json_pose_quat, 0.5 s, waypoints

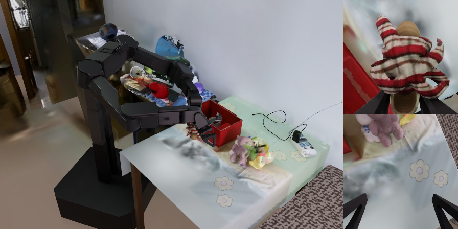R 655 -202 201, 43 10 -89, 53 -83 16, 99. L 514 -29 121, 0 -18 -98, -87 -48 9, 39. Camera 903 -1472 1230, -28 78 -56, 94 33 0
{"right": {"position": [0.655, -0.202, 0.201], "rotation": [0.017, 0.930, 0.289, 0.229], "gripper": 0.099}, "left": {"position": [0.514, -0.029, 0.121], "rotation": [0.077, 0.858, -0.505, 0.047], "gripper": 0.039}}

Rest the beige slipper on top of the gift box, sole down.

{"left": {"position": [0.571, 0.024, 0.177], "rotation": [0.055, 0.966, -0.242, 0.073], "gripper": 0.033}}
